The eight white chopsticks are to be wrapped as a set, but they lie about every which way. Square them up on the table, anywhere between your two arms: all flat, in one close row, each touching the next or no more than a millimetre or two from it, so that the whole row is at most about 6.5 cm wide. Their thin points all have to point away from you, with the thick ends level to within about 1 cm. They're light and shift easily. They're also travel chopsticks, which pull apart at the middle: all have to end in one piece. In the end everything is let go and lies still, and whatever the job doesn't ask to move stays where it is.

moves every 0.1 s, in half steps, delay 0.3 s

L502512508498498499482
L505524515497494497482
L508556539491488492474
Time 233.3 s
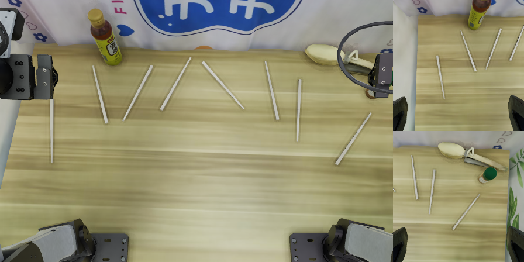C571 R585644324500590544600500501098 L423642323501588547600500498098

L512582559486484490482
L515612569480480489475
L519626569476476489482
L522634560476474491474
L525638553477472492481
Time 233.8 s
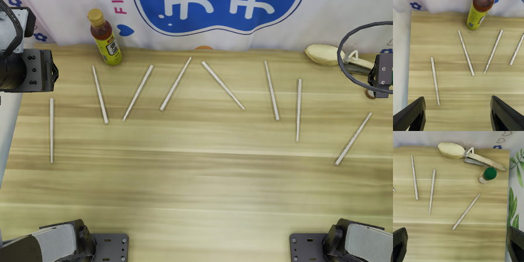C571 R585644324500590544600500501098 L425652330503591542600496501059

L528644537475470495492
L530648529476470497500
L527638515477472499500
L525626507479474500500
L518592503486480502500
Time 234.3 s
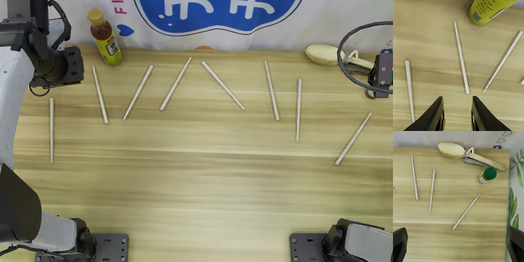C571 R585644324500590544600500501098 L430682342504596527599492515028

L511566501490484503500
L504534501496490501500
L501516502499492502500
L501506502
L501506504
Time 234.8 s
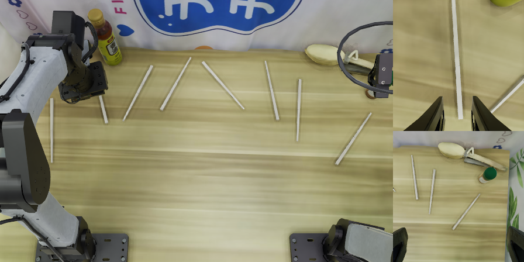C571 R585644324500590544600500501098 L435703343502599515596494527028

L501506504
L501506504
L501506502
hold
hold
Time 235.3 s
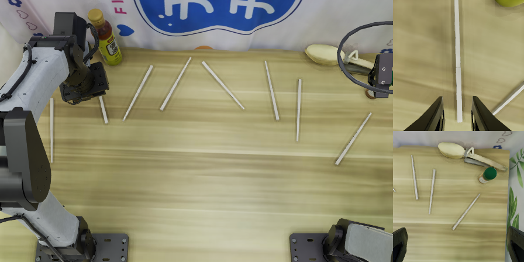C571 R585644324500590544600500501098 L435704343501599515596494529028

hold
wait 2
L502518499496502499500
L506536498491502497500
L505550496486500496500
L508552498486500496500
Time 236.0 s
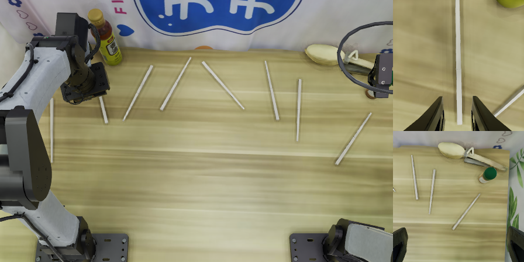C571 R585644324500590544600500501098 L435705344500599515595495530028

L508544498490500495500
L506538498493500496500
L506520498
L506518498
L506518498495502497472
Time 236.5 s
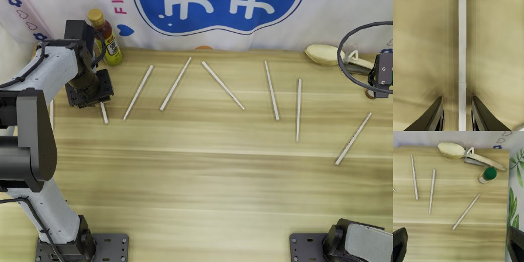C571 R585644324500590544600500501098 L435714343500600506595498530028

L506518498497502497472
L508512498496502493492
L507512496496502493500
L508512498496502493500
L510512497496502493500
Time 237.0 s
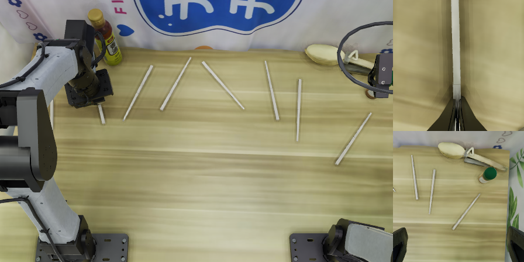C571 R585644324500590544600500501098 L434714343499600506595499530005

R488502510498494501482 L509490503502502493496
R477502522498490499482 L507468510510502493496
R458516553494482500474 L509450510515502493496
R441522581491476499482 L509430510517502493496
R428532599491474497474 L529422491519504492496
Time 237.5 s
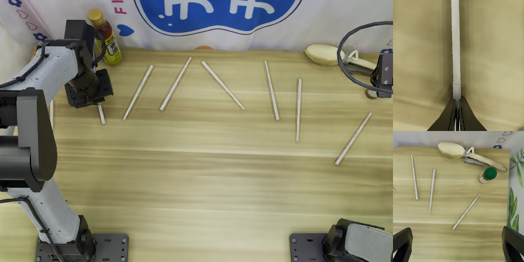C571 R584645325499590543600500502085 L434714343499600506595499530005

R419540604493474496482 L551422474517506493496
R410548596493474496474 L587440442510508493496
R405552592493476496482 L607456419506508492496
R400558583492476494492 L615474396504508493496
R396564576494478494500 L612480386502506493496
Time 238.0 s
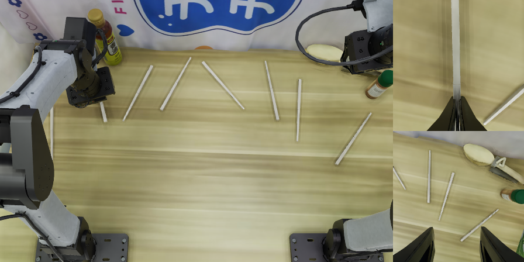C571 R569655341492595530598502522041 L439706341500599513596496527005

R392568564494478494500 L606486382500506492496
R390570557496478493500 L602488381500504494496
R387574547496478493500 L597488379499504496496
R386578539496480493500 L595484379499504496496
R385586529496480493500 L597480385498502499496
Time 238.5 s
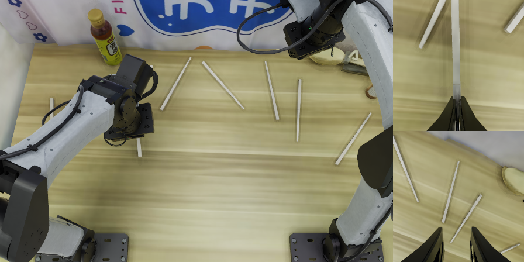C571 R547673355490598517591502541028 L464705317505599511599494514005

R386590522496480493500 L600480388498502501496
R397586513498482492500 L592484405499498502496
R409580509498484494500 L588486425501496502496
R436558509501490496500 L565496453501492504496
R456540513503496497500 L548500471503492503496
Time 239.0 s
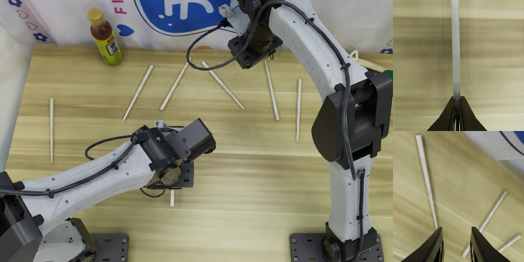C571 R524694358493600507582502557028 L485705290503600506600497499005

R476516516 L527496492502490501496
R485500519506502500500 L518488503504492499496
R487492519509502501500 L513484509503494495496
R488494516507502502500 L512484507503498495496
R489496512506502500500 L512484507
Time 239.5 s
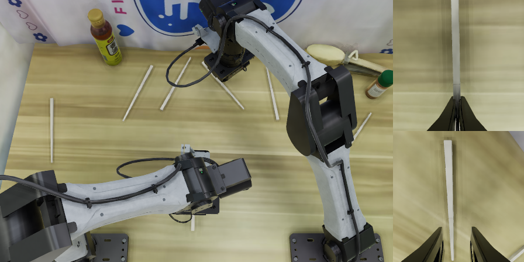C571 R514706357496600502578501562028 L495707279498600505600502499005

R491496511 L511484507
R491496511 L510486505
R494498506 L505490503
R497500503 L501494504
L501496502
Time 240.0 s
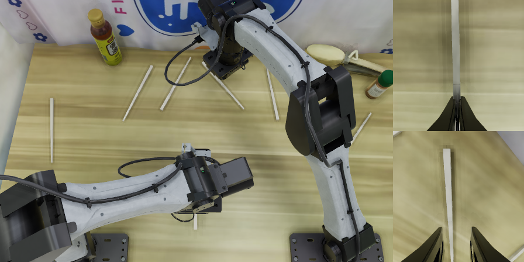C571 R513705359496600505579500562028 L496706280500600506600500501005

L501496502
L501496502
L501496502
L501496502
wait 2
R492516500498498501500 L511514501
R485532500496498501500 L523530501
R485548498492500502500 L528546502
R486554494490500501500 L525562499498500507496
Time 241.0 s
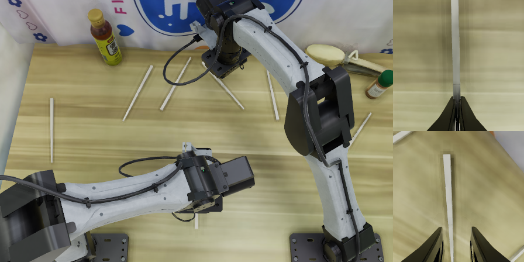C571 R513705359496600506579499562028 L497705280500600506600500501005

R491550492492500500500 L513560494497500509496
R493546492492500500500 L505554494497500511496
R497528490492500500500 L503530497497500505496
R500518487492500500500 L505512496500500500496
R500516487492500500472 L505506496500500500514
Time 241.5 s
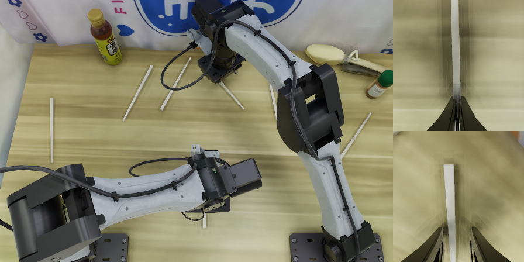C571 R511714360497600504578500562028 L501713281500600506600500501005

R500516487492500500472 L505506496500500500507
R503516489492500500492 L505506496
R503516489494500500495 L503506497
R503516489494500500495 L503506497
R503516489494500500495 L503506497
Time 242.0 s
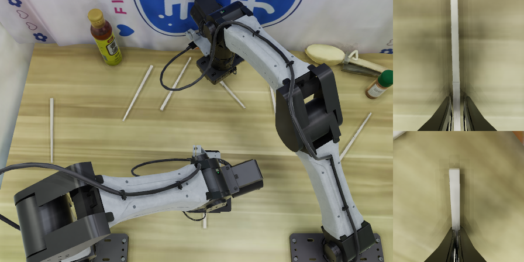C571 R510715361497600504578500562005 L501714281499600506600501501013

R503516489494500500495 L503506497
R500492492499500502495 L508492500503500495500
R497468497502500506495 L511476503503500489500
R499450496504500507495 L509458501506500486500
R497430497509500508495 L505440503507500481500
R509412483511486507495 L485438519506502486500
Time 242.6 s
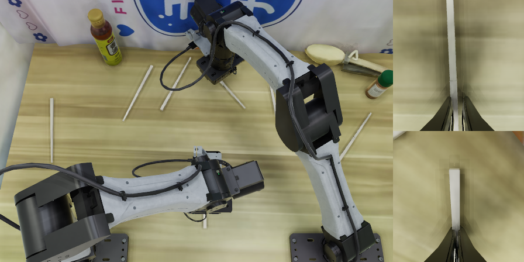C571 R510715361497600504578500562005 L502714281500600507600500501012

R522392470514470506495 L462448539506506492500
R538382447518440505495 L431468569504512501508
R551384428520416502495 L407480593506518505508
R559406405521392500495 L387494601503528511508
R560428390518376499495 L378502600501538516500
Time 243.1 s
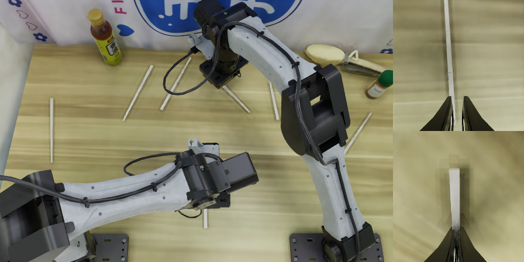C571 R512711355496600500574503568005 L502704285510599511599490501014

R550450376516366499495 L388502605497546518507
R534464372516360499495 L402496609495550516505
R511474371515356502495 L438488626491554511500
R497478373515356502495 L467484638490554509500
R480480379514356504495 L496492639489552505500
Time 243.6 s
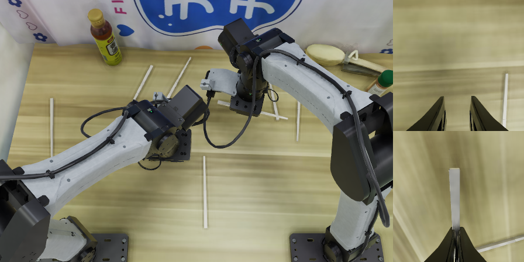C571 R524701331495600499517501599005 L480701310504599514600497493026

R470480380512358505495 L514502636488548502500
R456482384510360505495 L522520614487542500500
R450486384506362506495 L522534594489534497500
R454494397504376505495 L514540560489526497500
R457498408501392504495 L510542539489518497500
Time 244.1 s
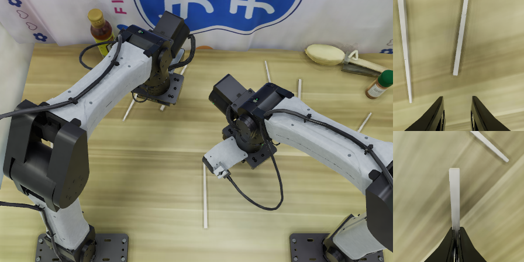C571 R521702303497600495432501573005 L476697341500600510595503469027

R471504438501420504495 L501530516489512497500
R480512460500444500495 L497518503491508497500
R491508484502468499495 L493510498493504496500
R496500495503482503495 L493508498493502496500
R497490503506490506495 L493510498493502496500
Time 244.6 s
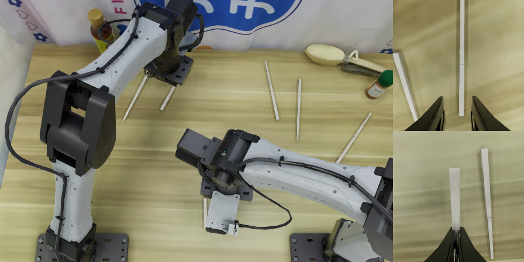C571 R512704283501600491401502511005 L480703352500600507590503457027

R499488502506492505495 L493510498493502496500
R501488502504494505495 L495512497493502496500
R501488502504494505495 L499508496
R501488502504496505495 L501504498
R499488502504498505495
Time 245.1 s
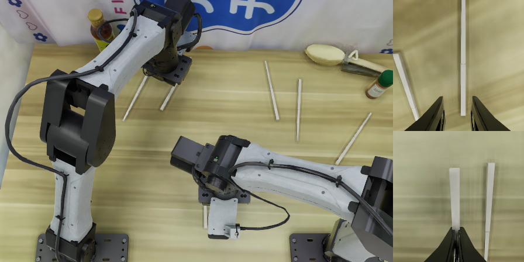C571 R511706281503599490400503502005 L479704352501600505590502456027

R499490502
R499494502
hold
hold
hold
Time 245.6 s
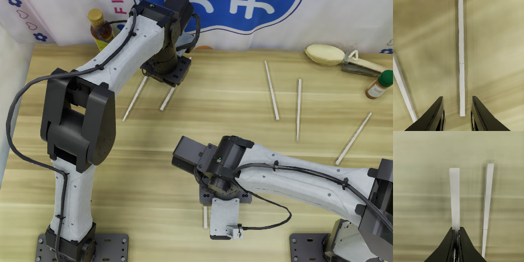C571 R511705281501600491400501500005 L479704352502600503590499456027

R490516501 L502518499498498501500
R477532499501500498495 L506536500494498502500
R475548495 L507552496490498501500
R477562494497500490495 L510560497490498501500
R489558497497502489495 L508552498494498500500
R499554496494504487495 L505546496494498502500
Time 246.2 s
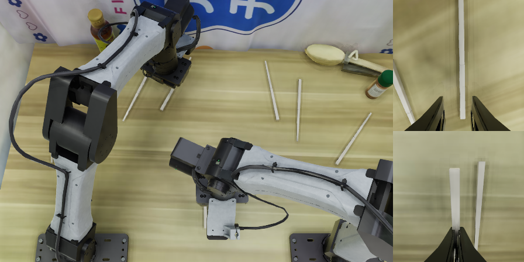C571 R508706281498600493400498498005 L479707352501600500590499456027

R502530499497504490495 L505528494
R500510500499504496495 L502518493
R500502500499504498514 L502518493496498501472
R500504500499504498507 L502518493496498501472
L504518493496498501493
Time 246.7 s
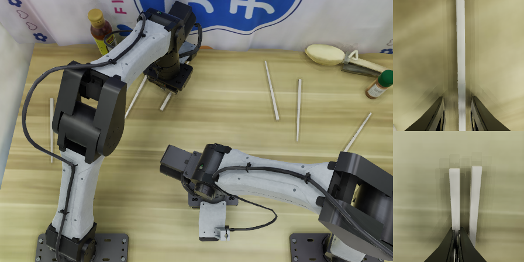C571 R505714281502600492400501497005 L479714352500600496590498456027

L504518493
L504518493
L504518493
L502516493
R494488502501502504500 L504494499501498498496
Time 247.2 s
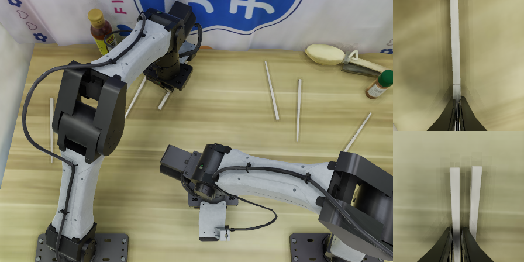C571 R505714281502600492400502497012 L479714352500600496590498456005

R490472503503502510500 L506470505509498495496
R490454503507500515500 L506450505511500495496
R490436503508500519500 L505432503512500492496
R522444504507518517500 L516416485514498492496
R552458507503536511500 L529398464516494491496
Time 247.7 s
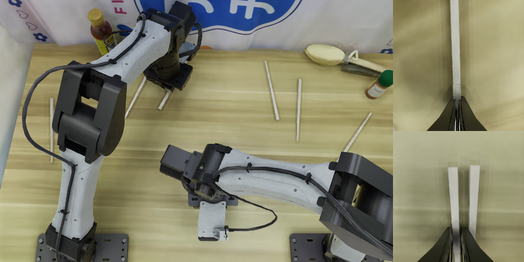C571 R505713281500600493400500499012 L479714352500600496590498457005

R595490509500568506508 L549392429516488491496
R619512514497594505508 L566398400514484492496
R627530512495614504508 L567416377508478493496
R621536511495624506500 L560430369506472494496
R602536513493630504506 L547442365506466494496
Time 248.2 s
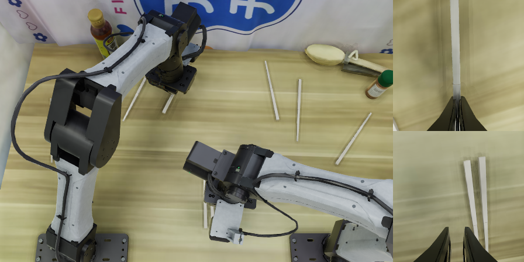C571 R514705281491600498402491519018 L484707345502600499592498460005

R588534515491634505500 L538448363508464491496
R563522529491634505500 L523454361508464491496
R552510539489636505500 L512460360506462492496
R531492562489636505500 L498472363505460494496
R519480576489636505500 L490484365505460494496
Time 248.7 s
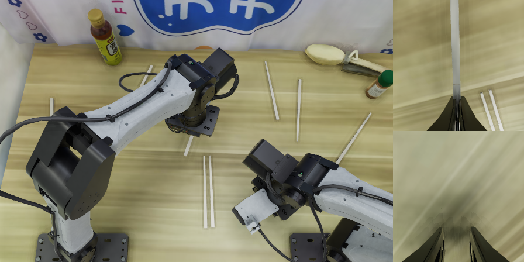C571 R538712284489599503446491584027 L495701316502600498596498471005

R502458608491634505500 L483498382503462497496
R493442634495634506500 L480508400504464499496
R492440653497628505500 L484512434504470499496
R496444660497624505500 L489512457504478499496
R504458664497616503500 L495498483505484496496
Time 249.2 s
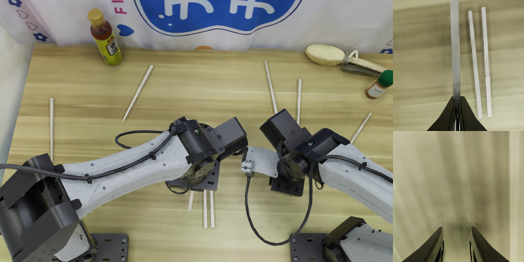C571 R543710297493600504529498596027 L494703287500600497599500489005

R511468668497612503500 L496488493507492496496
R519486653497598503500 L498484499506496494496
R523500637499588502500 L498484499506500494496
R520512599498564501500 L498482499506500494496
R518520572498548499500 L498482499506500494496
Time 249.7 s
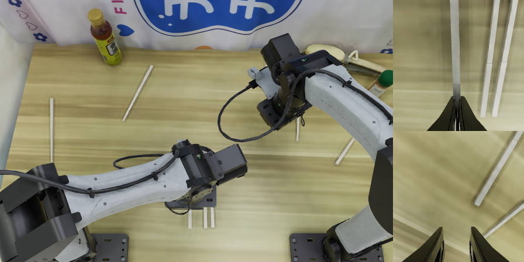C571 R543702330496600504587501549027 L493707280497600496600503501005

R512512540498528499500 L500482500506502494496
R510504526500516500500 L498488501
R507496517502508499500 L499496502
R507494517502506499500 L497500503
R507494517
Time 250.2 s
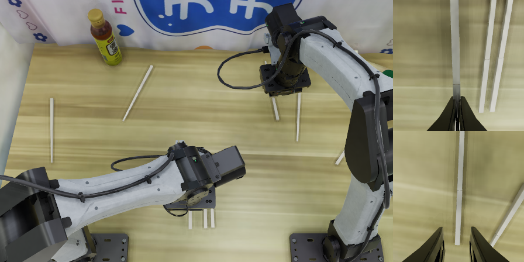C571 R545705345498600502599502517027 L493705279500600497600500501005

R507496517
R507500510
R506502505
hold
hold
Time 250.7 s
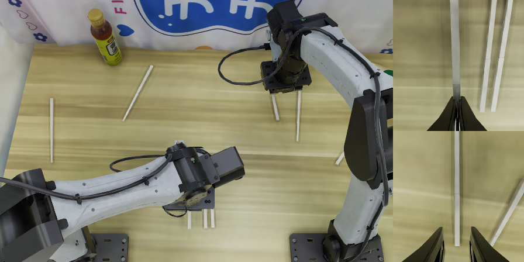C571 R545704346498600503599502514027 L493705280500600499600500501005

hold
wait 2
R498516501498500501500 L513516500
R496534501494500502500 L524534503
R496550499490502501500 L524550503497500505496
R493556498490502501500 L517566501495498510496
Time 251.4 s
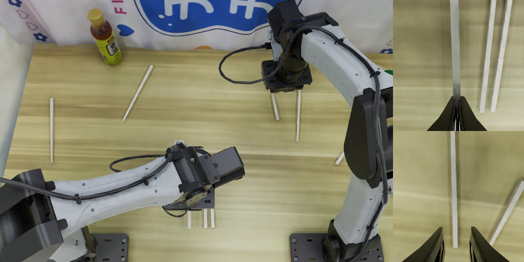C571 R546705347498600502599501513027 L493705280501600499600499501005

R493550496490502501500 L506560500493498512496
R494544494490500501500 L497554497494496514496
R494528495494500502500 L497530497495496510496
R493514498 L500510500499496502496
R495514497497500503472 L500504500498498501514
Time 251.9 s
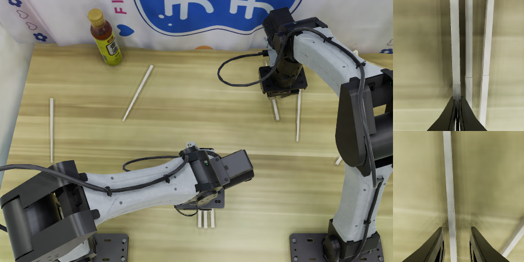C571 R546714347500600496599500512027 L498713281501600499600499499005

R495514497497500503472 L500504500498498501507
R494514495497500503493 L500504500
R496514495496500501495 L500504500
R496514495496500501495 L500504500
R496512495498500501495 L500504500
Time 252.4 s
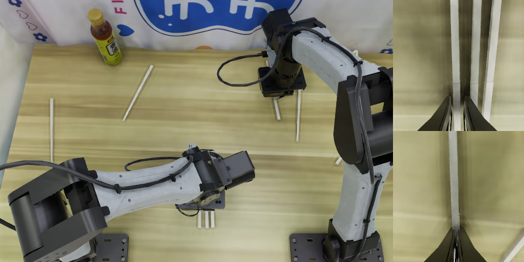C571 R546715347500600495599500512005 L498714281500600499600500500013

R496512495 L500504500
R496490499503500503495 L505488503501498496500
R494468506510500505495 L512474505503498491500
R493448504514500506495 L511454503506498486500
R495430504517500507495 L509436503507498481500
R478416484517500507495 L492434521507502483500
R464410463515500508495 L474444539507508489500
R439422431510502505495 L452458575509516495508
R416436404506504506495 L437468601510526499508
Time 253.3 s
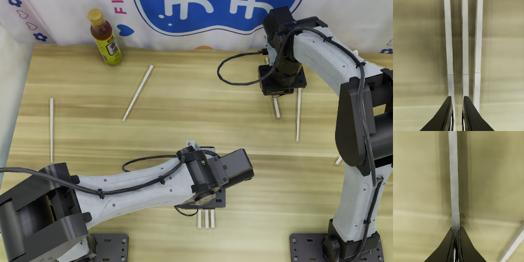C571 R545712348499600499599501512005 L500709282507600502600493500012

R408450384502506506495 L430472622509534503508
R414458376500510506495 L431470630510542505500
R424466368499514504495 L443468641510544505506
R433472364499516504495 L446478644507546508505
R446476358499516504495 L441484643503544511500
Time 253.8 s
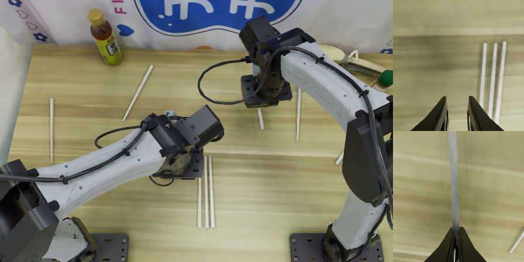C571 R531702334497600503599503513005 L487703299508600505600492496022

R458478356499518504495 L439484642503542510500
R472486354497518503495 L431490642502540508500
R481494355497518503495 L426498642500538508500
R490508371496518501495 L427512625498536507500
R495516389498518499495 L433522608496532507500
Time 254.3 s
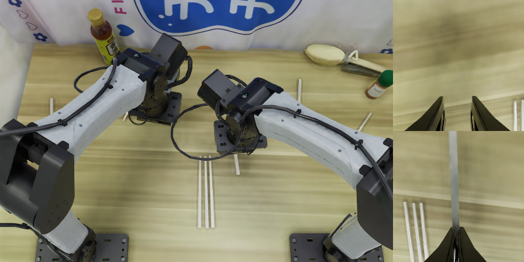C571 R517700306497600500599503510005 L475699329505600507598497479027

R501520422499516498495 L447526575495526506500
R505520446499514496495 L462528553497522503500
R506506473500510500495 L480518529499516502500
R505498484502506501495 L489506518501512502500
R507498489 L493498512501508502500
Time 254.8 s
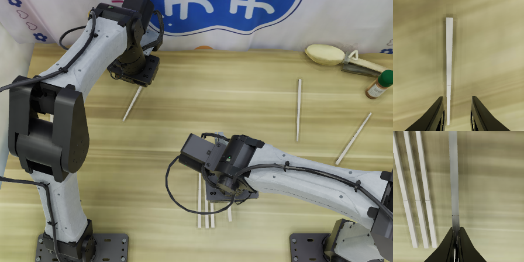C571 R514705283501600497600500504005 L461703351502600504594499466027

R507496489 L495498512
R510496491 L495498512
R510496491 L495500510
R506492494 L494500506
R502490499 L493502504
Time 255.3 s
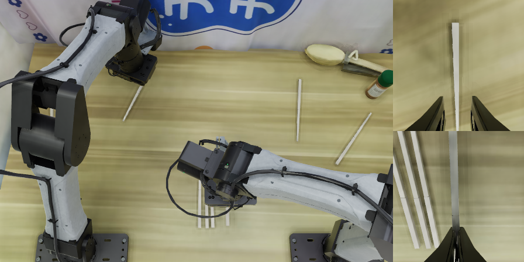C571 R514706281501600497600499500005 L460704353502600504592500461027

R502494501 L494500502
hold
hold
hold
hold
